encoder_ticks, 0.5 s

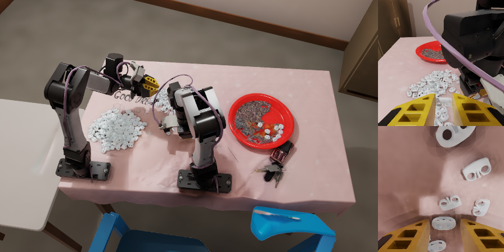R joints 26 91 43 -44 5 -74, 208 -143 11, 1 -9 -100, 98 18 -1, 30. L joints -13 104 46 27 80 29, 309 -10 149, -7 -99 -9, -100 7 2, 16. Camera -462 -222 1162, 52 6 -85, 10 -99 0
2349,3080,2537,1546,2103,1206,30,1897,3237,2575,2359,2953,2381,16

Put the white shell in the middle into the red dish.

2334,3037,2558,1493,2082,1209,13,1897,3237,2575,2359,2953,2381,10
